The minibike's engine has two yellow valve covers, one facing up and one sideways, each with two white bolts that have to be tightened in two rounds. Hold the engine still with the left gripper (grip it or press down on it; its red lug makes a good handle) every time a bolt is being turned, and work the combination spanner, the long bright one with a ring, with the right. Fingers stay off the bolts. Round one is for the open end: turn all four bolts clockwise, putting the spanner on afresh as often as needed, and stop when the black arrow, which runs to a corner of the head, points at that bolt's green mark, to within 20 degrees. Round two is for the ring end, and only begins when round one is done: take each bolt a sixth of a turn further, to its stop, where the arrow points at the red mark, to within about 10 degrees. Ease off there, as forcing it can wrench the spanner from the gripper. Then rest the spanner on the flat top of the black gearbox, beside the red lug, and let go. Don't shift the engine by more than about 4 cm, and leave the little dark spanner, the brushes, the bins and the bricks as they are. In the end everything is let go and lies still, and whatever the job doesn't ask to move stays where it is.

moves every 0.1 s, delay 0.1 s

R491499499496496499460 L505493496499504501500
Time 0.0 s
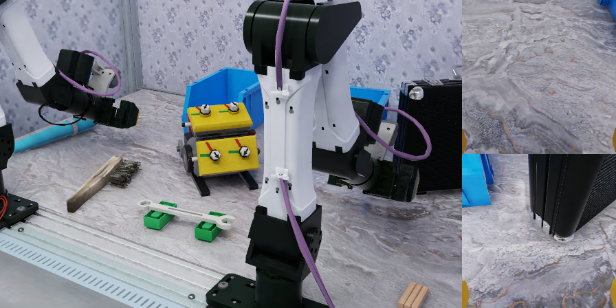C523 R568617489548551572584497446094 L432615575539547579589500455095

R481499497493492498460 L510486492499508502500
R461496493484484495471 L523470483497518503482
R443492490478476493491 L535452477498527504482
R431494485471470491495 L550447467496538505469
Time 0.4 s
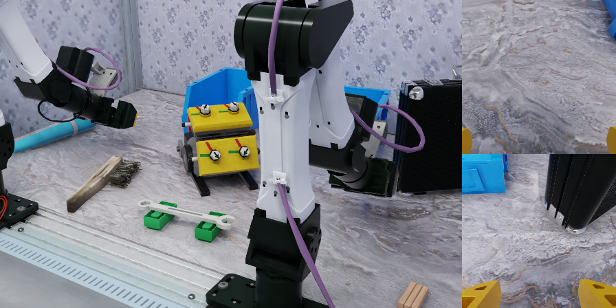C523 R561616488542555572589491455049 L434613572543551574586501449082

R428500479465468491500 L556455456493545509478
R427504476462467490500 L556473446489550512477
R428500475462466489500 L554482440488551514488
R430499472463465489500 L541488447489543512494
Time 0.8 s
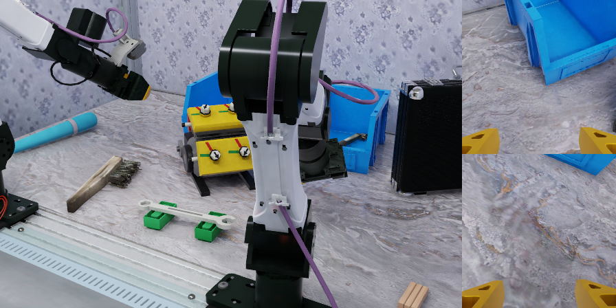C523 R536614486521572566597476495047 L451596564566555550558504419048

R433497469464466489500 L530495456490534510500
R434495469465466489500 L514502469492522507500
R434497468465465489500 L505503479495513504500
R435497468465464490500 L502499487497508501500
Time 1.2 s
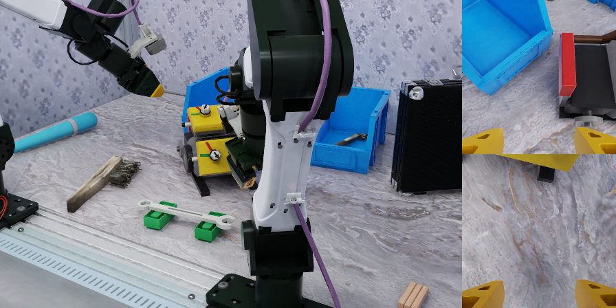C523 R510612482505588546587473542047 L460594554572565524531501405045

R437495468466464491500 L503495492499505500500
R439493471468465493500 L504494494499505499500
R440492472470466494500 L504493496499504499500
R452493479475473496500 L504492497500503499500
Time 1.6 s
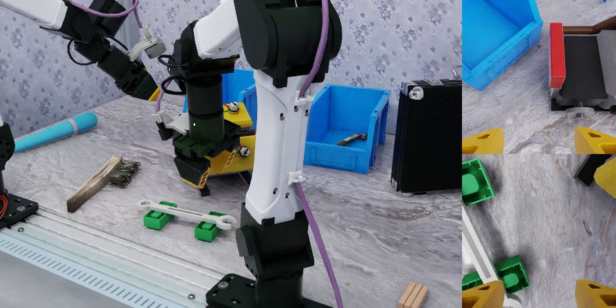C523 R487611479500598521561484578047 L460595552572566520528499404045

R462494486479480497500 L504494499
R480495492485489498500 L502498499
R489495495489494498500
R496496491492496499500
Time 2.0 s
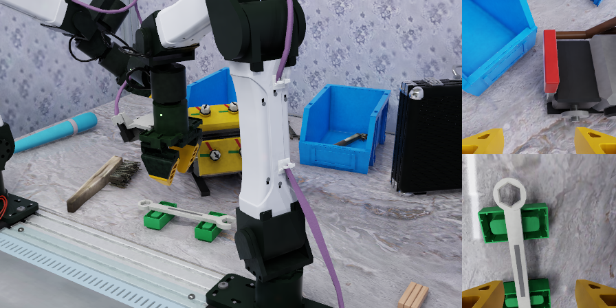C523 R474610479500600506544495589047 L461593552573566519526499403045

R498496490493497499500
R499496490494498499500
R499496490494498499500
R499496491495498499500
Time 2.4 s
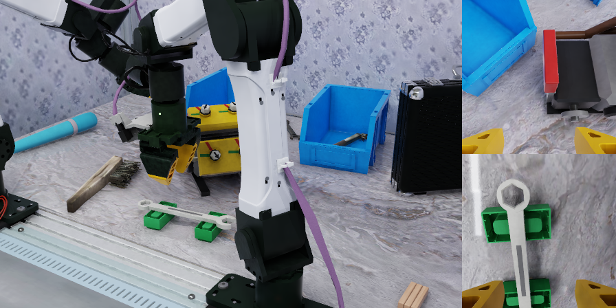C523 R474610479500600504543496590047 L461593552573566518525499403045

R499496492495498499500
R499497493495499499500
R500499494496499499500
R501500495
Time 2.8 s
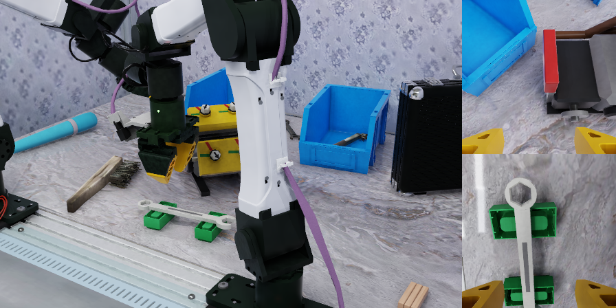C523 R473609478500600501542499591047 L461593552573566518525499403045

R501500497
hold
hold
hold
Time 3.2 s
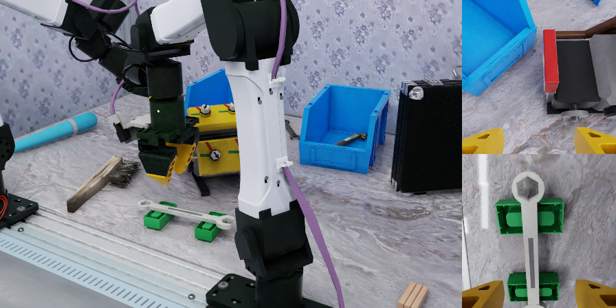C523 R474609476501600499542501591047 L461593552573566518525499403045

hold
R500506500501501501500 L504503501
R500512498 L508506501
R501524495501500502500 L519513502
R501534492502500503500 L527517504
R500533495503500504500 L534520507502497498500
R496526501505500505500 L536519510503496497500
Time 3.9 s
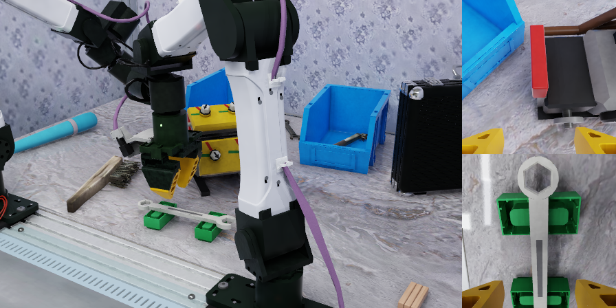C523 R475616473502600495542503591047 L466600550572568514522497403045

R493519508506500505500 L534515512504495496500
R493518508506500504500 L531511514505495495500
R495517506504500503500 L526505515505495495500
R497517503503500502500 L522503516505495495500
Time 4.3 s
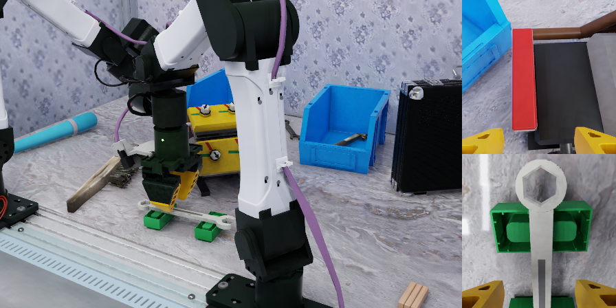C523 R474621473500600498541502591047 L476608549571569513522496402045

R499514502 L519502515504495496500
R499511501 L517503513504496497500
R499509501 L514502511503496497500
R500508500 L511501510503496497500
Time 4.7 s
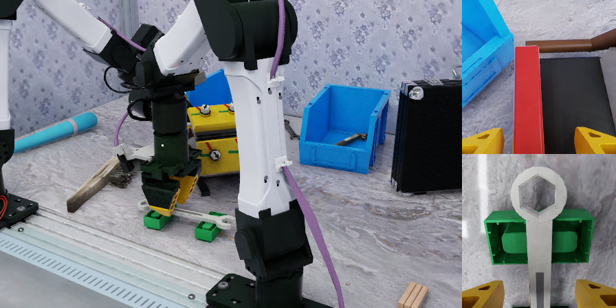C523 R474623474499600499541501591047 L481611552572568515523497403045

R500508500 L507499509502496497500
R500508499 L505497508502496497500
R500506500 L504496507502497498500
R499504501 L504496507502497498500
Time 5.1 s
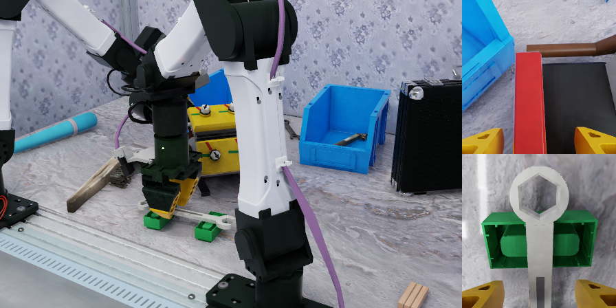C523 R474624474499600500541501591047 L482612552572567515523497403045

R499502501 L503497506502497498500
L502498506502497499500
L502499505502497499500
L501500503
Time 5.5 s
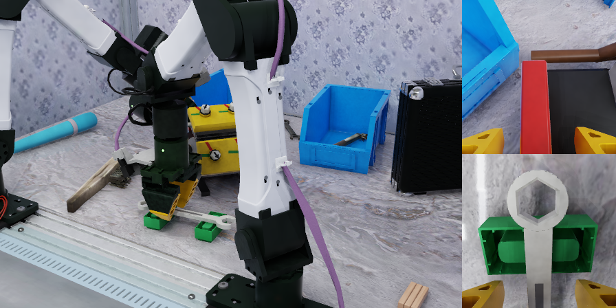C523 R474625474498600501541500591047 L483611553573566517525498403045

hold
hold
hold
L499502499
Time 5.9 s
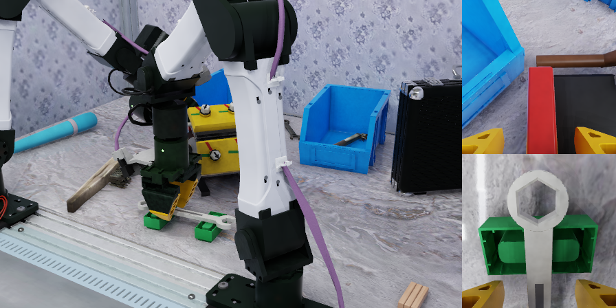C523 R474625474498600501541500591047 L483611554573565520526500403045

L499502498
L499502498
L499502498
L498502499
L498502499
R501499499500500500482 L498502499499500500483
R501499500500500500482 L498502499499500500483
R501499500500500500477 L498502499499500500479
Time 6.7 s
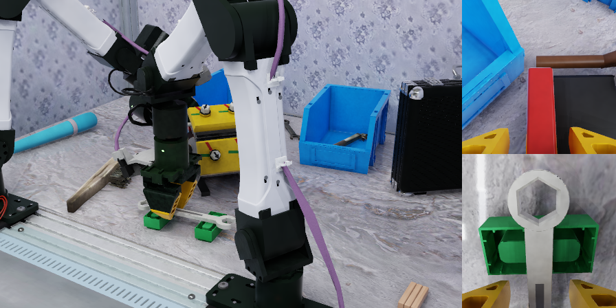C523 R474625474498600501541500591034 L483611554573565520526500403034

R500498500500500500486 L499502499499501500488
R500498500500500500492 L499502499499501501493
L499502499
L499502498
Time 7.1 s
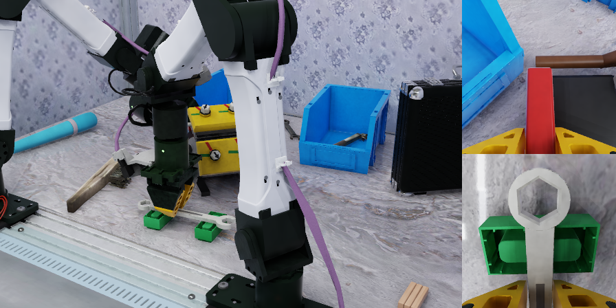C523 R474625474498600500541500591016 L484611554573565519526499403018

L499502498
R500498500500500500484 L499502498500501501482
R500498500500500500484 L499502498500501501482
R500498500500500500487 L499502499500500501485
R500498500500500500487 L499502499500500501485
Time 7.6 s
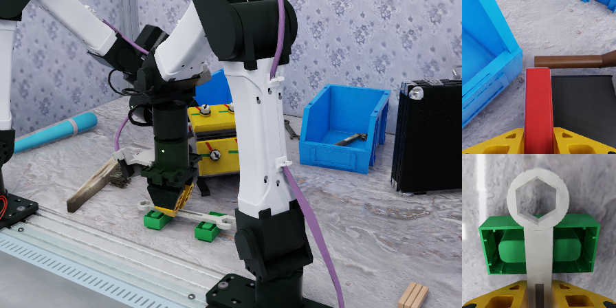C523 R474625474498600500541500591014 L484611554573565519526499403016

R500498500500500500487 L499502499500500501485
R500493500 L499502500
R500487500 L498502500
R502473504503502501490 L498502500
R502458509506504502490 L499502499
R504443523518508507490 L499502499
R506433533528512511490 L499502500
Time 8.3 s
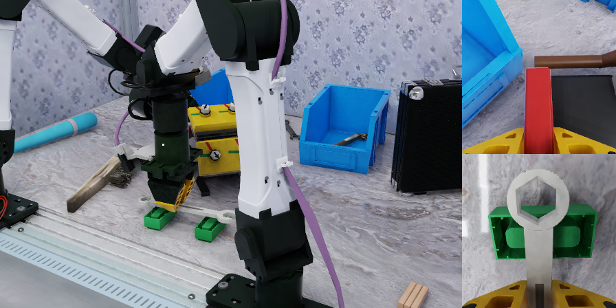C523 R474620474498600501541500591014 L484611554573565519526499403016

R511429543537517515490 L498502500
R514430553543521517490 L498502500
R515435560546523518490 L499502500
R513436564548523520490 L499502500
